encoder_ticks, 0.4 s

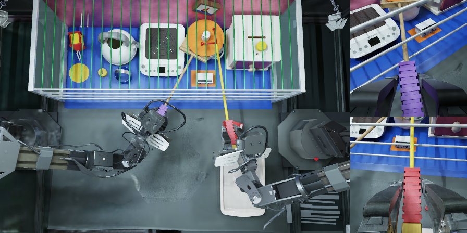R joints 29 -2 39 -53 81 137, 30 -177 134, 80 18 -57, 15 -98 -10, 23. L joints -9 15 27 73 50 -116, 83 24 84, 68 -44 -59, -57 -82 -4, 21. Camera -1 -7 853, 9 -2 -100, 0 -100 2
2380,2026,2493,1446,2969,3611,23,1943,2224,2355,2875,2622,730,21

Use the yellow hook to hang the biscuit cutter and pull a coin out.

2326,1996,2500,1463,2924,3557,0,1943,2225,2352,2877,2620,725,0
